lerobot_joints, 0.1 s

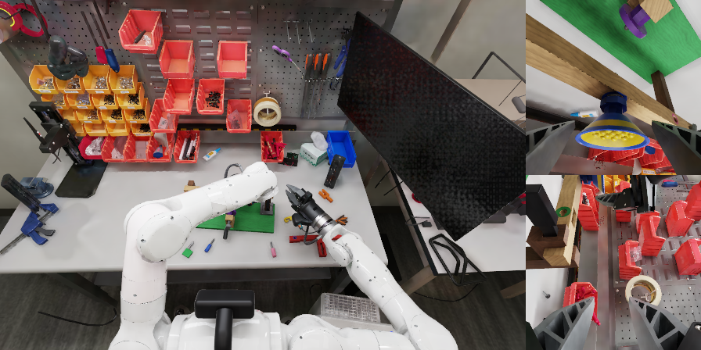R joints 28 4 -41 -120 -9 -11 -11, 511 -186 221, 78 62 0, 2 -3 100, 31. L joints -52 -96 44 -77 -27 11 -75, 534 46 206, 50 40 -77, -64 77 -1, 68. Camera -81 -61 1046, 62 -2 -78, 0 -100 3
{"right_j1.pos": 28.1, "right_j2.pos": 3.7, "right_j3.pos": -40.8, "right_j4.pos": -119.7, "right_j5.pos": -9.2, "right_j6.pos": -11.1, "right_j7.pos": -10.7, "right_grip.pos": 39, "left_j1.pos": -52.3, "left_j2.pos": -96.1, "left_j3.pos": 43.8, "left_j4.pos": -77.4, "left_j5.pos": -27.4, "left_j6.pos": 11.1, "left_j7.pos": -74.6, "left_grip.pos": 86}

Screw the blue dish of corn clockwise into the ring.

{"right_j1.pos": 28.1, "right_j2.pos": 3.7, "right_j3.pos": -40.8, "right_j4.pos": -119.7, "right_j5.pos": -9.2, "right_j6.pos": -11.1, "right_j7.pos": -10.7, "right_grip.pos": 39, "left_j1.pos": -52.3, "left_j2.pos": -96.2, "left_j3.pos": 44.0, "left_j4.pos": -77.1, "left_j5.pos": -27.6, "left_j6.pos": 11.2, "left_j7.pos": -74.8, "left_grip.pos": 80}
